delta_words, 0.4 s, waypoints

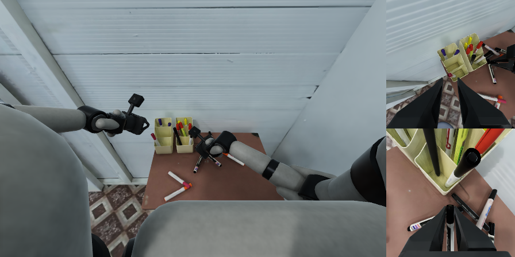R 32 604 445, -35 81 46, 65 -15 75, 18. L -212 441 455, 30 71 64, 90 1 -44, 29. Base. Camera 665, 0 72 70, 100 0 0

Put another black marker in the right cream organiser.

R left 33 up 78 near 2 tipaway 16 ccw 1 tipleft 22 close 18 L right 1 tipaway 0 open 1 B500500500
